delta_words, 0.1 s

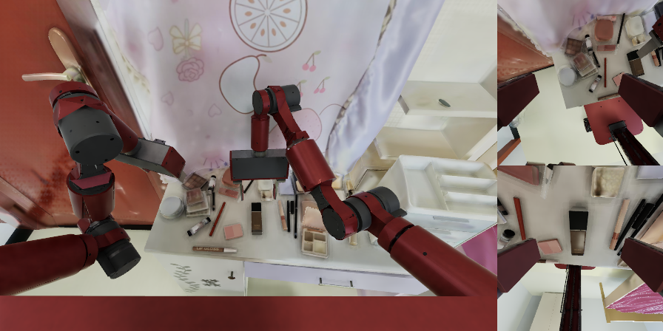R 32 604 398, 1 97 -26, 100 1 5, 92. L -211 466 375, 10 94 32, 95 1 -32, 92. Base. Head 0 50. Camera 708, 0 76 65, 100 0 0

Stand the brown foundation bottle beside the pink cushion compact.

R left 3 down 22 near 16 tipnear 4 cw 2 tipright 1 L right 0 B500500500
